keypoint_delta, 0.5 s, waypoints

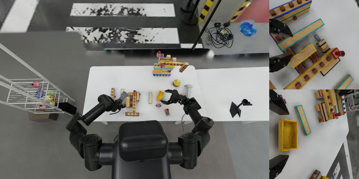R 261 1291 444, -71 59 39, 48 1 87, 106. L -128 1260 358, 14 92 37, 80 11 -59, 49. Camera 1337, -1 93 37, 100 1 0

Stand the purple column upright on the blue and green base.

R500500500498499496502500504 L515481519466515419519517473
